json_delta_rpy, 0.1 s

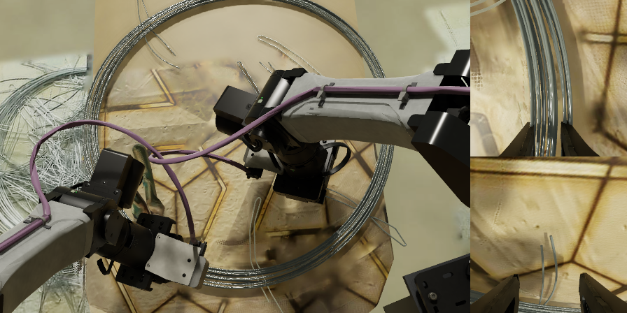R 208 -130 35, -14 -18 -97, 81 -59 -1, 39. L 157 99 19, -31 -42 -85, -81 59 0, 17. Camera 1 -1 852, 33 -3 -94, -31 -95 -8

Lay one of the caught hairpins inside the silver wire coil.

{"right": {"grip": 0.43}, "left": {"position": {"x": 1.0, "y": -0.8, "z": 7.0}, "rotation": {"roll": 0.7, "pitch": 0.7, "yaw": 0.0}, "grip": 0.12}}
